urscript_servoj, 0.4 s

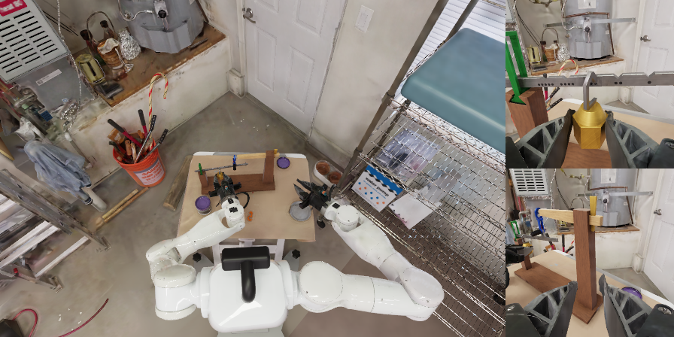R joints -9 10 -15 -123 73 -6 11, 433 -221 238, 75 59 -28, 62 -79 -1, 21. L joints 59 -63 -26 -103 -53 6 81, 524 114 138, 92 29 -26, 30 -95 0, 32. Camera -99 3 1283, 50 -3 -86, -3 -100 2
servoj([-0.1629, 0.1705, -0.2652, -2.1554, 1.2786, -0.1031, 0.1935]) # right
rq_move(192) # right
servoj([1.0306, -1.1052, -0.4466, -1.7892, -0.9180, 0.0971, 1.4078]) # left
rq_move(159) # left

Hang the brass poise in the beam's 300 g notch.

rq_move(191) # right
servoj([1.0269, -1.1033, -0.4491, -1.7906, -0.9181, 0.0968, 1.4062]) # left
rq_move(255) # left
